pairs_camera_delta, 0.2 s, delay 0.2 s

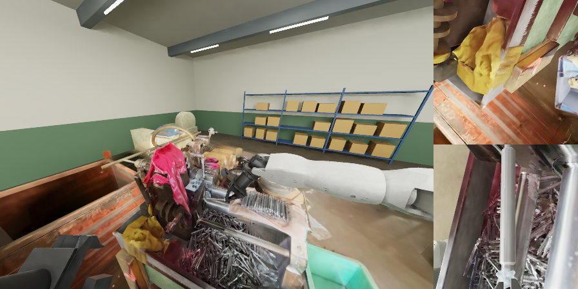R 50 247 553, -60 77 19, 17 -11 98, 4. L -256 258 234, 1 59 81, 0 81 -59, 89. Base. Camera 487, 0 -94 -35

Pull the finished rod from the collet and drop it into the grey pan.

R: position x=+0 y=+25 z=-43 rotation rx=+5.3 ry=-5.7 rz=-7.0 grip=-4 | L: position x=+0 y=+0 z=+0 rotation rx=+0.0 ry=+0.0 rz=-0.1
